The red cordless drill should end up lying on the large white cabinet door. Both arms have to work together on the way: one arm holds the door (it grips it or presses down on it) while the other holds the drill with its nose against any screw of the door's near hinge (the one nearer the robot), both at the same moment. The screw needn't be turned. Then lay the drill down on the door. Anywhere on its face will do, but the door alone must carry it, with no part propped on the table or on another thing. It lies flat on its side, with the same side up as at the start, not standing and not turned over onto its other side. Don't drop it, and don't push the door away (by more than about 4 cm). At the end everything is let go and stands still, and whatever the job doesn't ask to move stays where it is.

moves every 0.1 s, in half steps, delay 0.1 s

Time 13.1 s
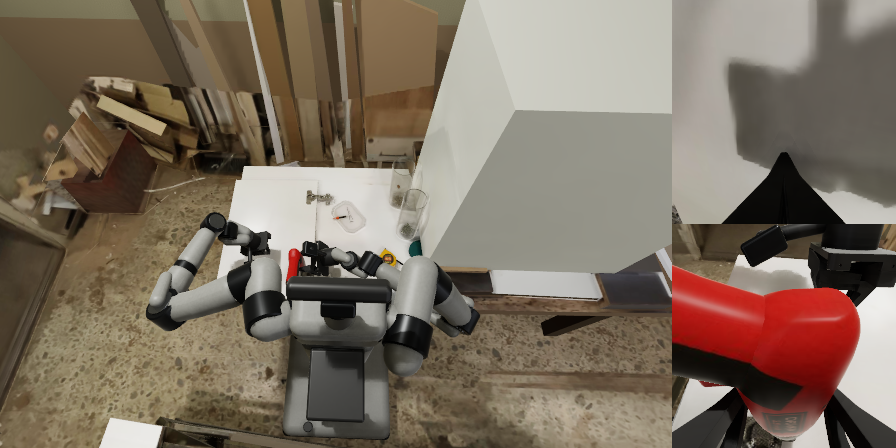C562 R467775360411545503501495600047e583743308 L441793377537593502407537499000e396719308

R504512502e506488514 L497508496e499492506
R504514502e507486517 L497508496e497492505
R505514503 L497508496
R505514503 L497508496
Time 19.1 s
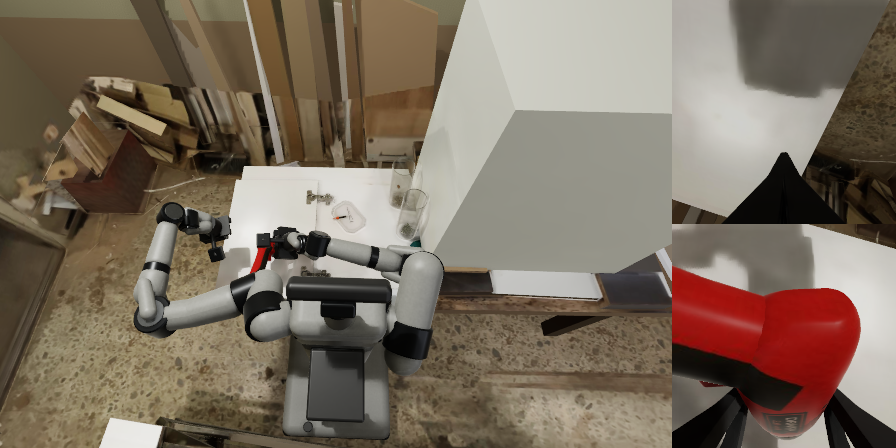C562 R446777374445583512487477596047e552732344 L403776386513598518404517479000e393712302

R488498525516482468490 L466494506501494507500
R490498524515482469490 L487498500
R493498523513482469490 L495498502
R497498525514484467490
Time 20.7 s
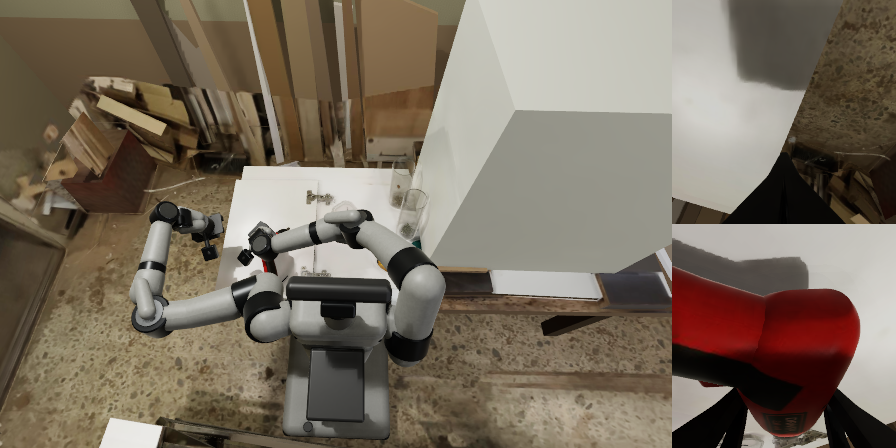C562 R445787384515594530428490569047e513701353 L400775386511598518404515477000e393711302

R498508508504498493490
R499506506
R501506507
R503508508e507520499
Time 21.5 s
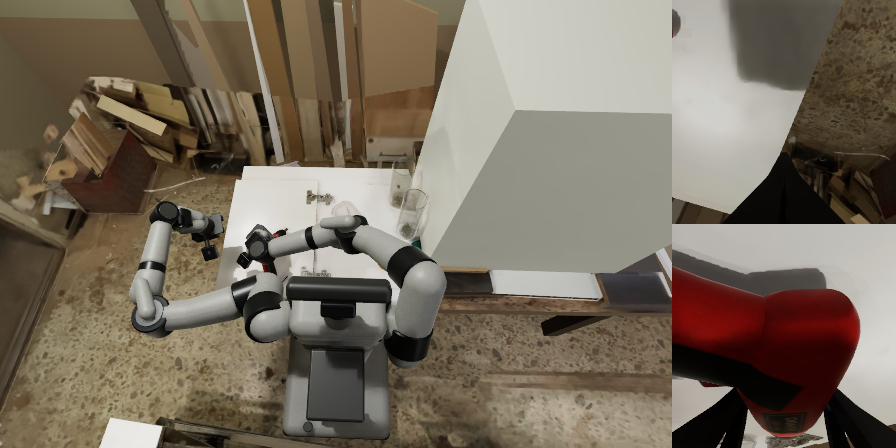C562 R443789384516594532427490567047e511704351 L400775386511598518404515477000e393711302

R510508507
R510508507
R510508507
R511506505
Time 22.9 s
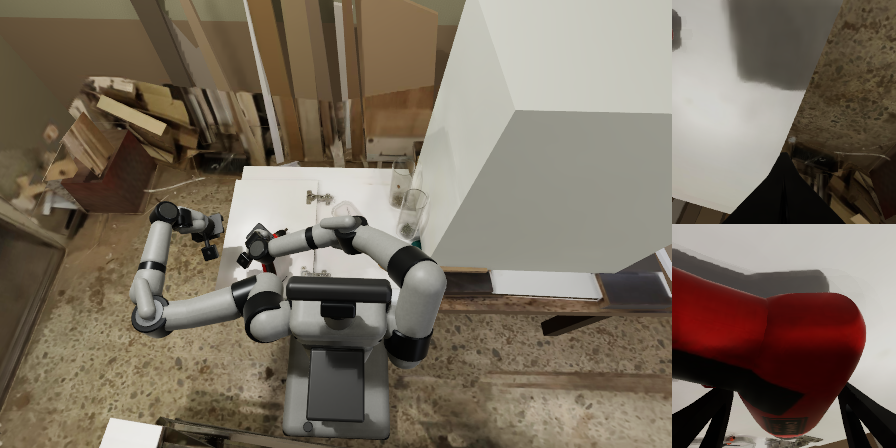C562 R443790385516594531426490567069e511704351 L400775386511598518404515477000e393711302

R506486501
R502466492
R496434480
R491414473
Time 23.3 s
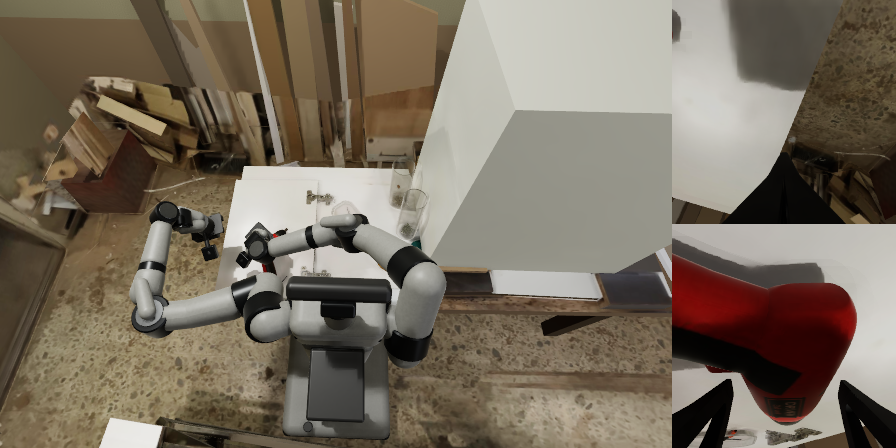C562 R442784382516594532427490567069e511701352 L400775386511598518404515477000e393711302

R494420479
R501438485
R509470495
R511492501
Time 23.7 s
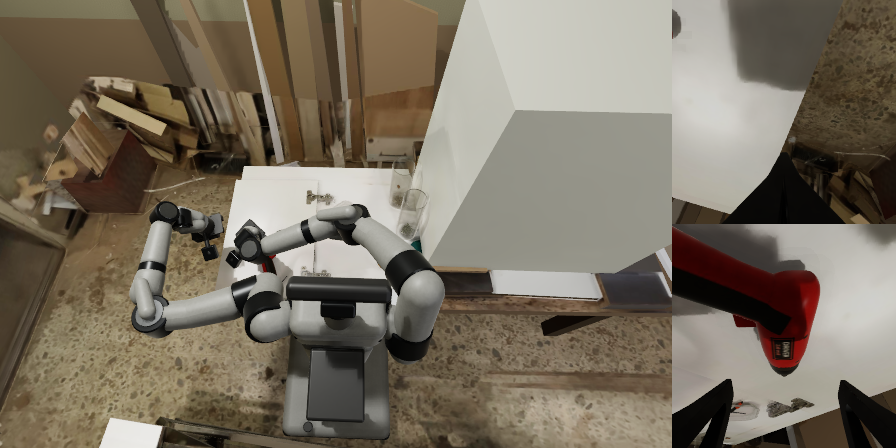C562 R439770378515593532426489567069e511693353 L400775386511598518404515477000e393711302

R513502502
R513502502
R511502501
R509502500
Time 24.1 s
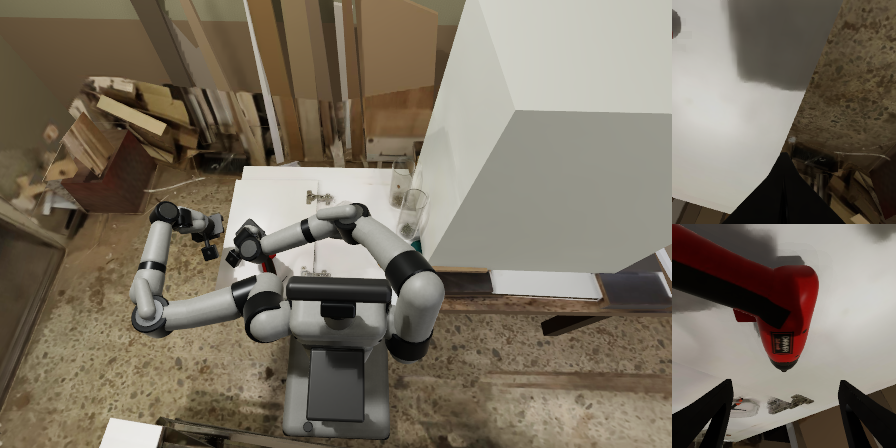C562 R440771379516593532427489567069e511693353 L400775386511598518404515477000e393711302

R509502500
R509502500
R509502500
R506502501
R504502500
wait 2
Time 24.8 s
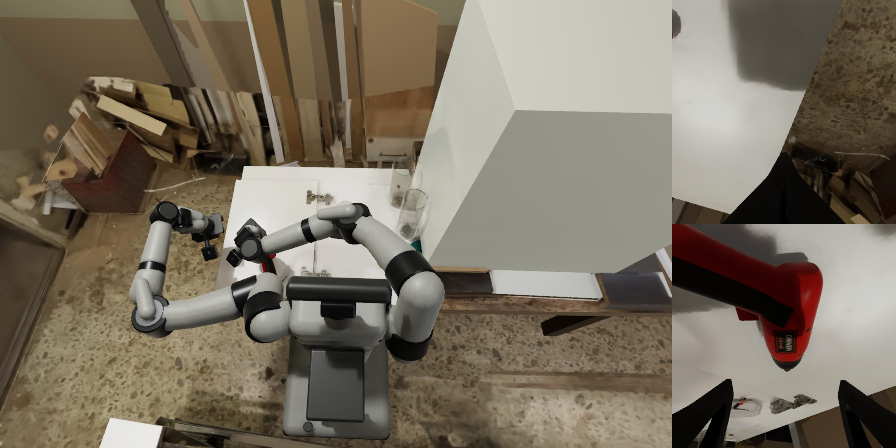C562 R440771379516593532427490568069e511693353 L400775386511598518404515477000e393711302

hold
hold
hold
hold
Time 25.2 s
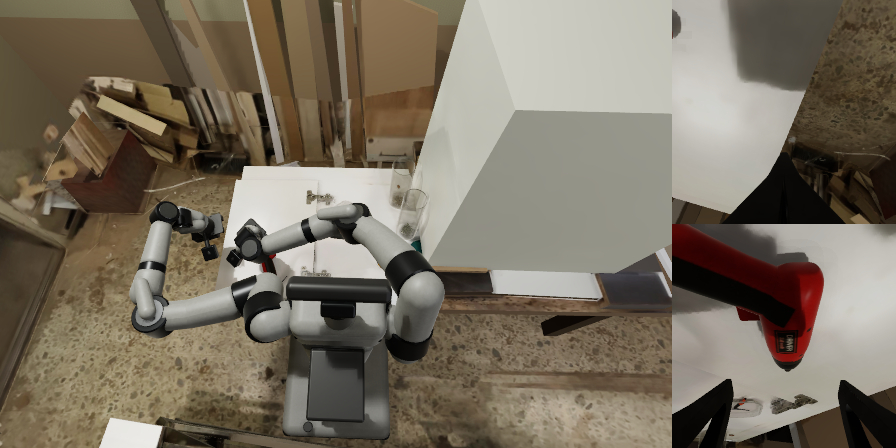C562 R441771379516593532427490568069e511693353 L400775386511598518404515477000e393711302

hold
hold
hold
hold
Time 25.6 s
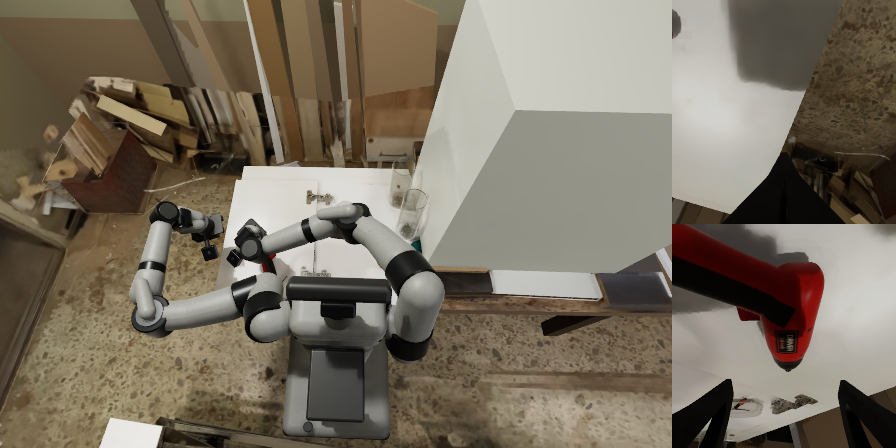C562 R441771379516593532427490568069e511693353 L400775386511598518404515477000e393711302

hold
hold
hold
hold
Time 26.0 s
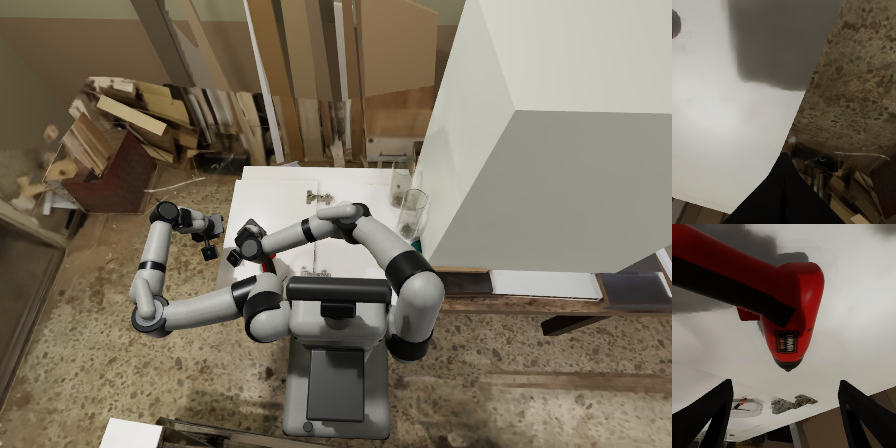C562 R441771379516593532427490568069e511693353 L400775386511598518404515477000e393711302

done
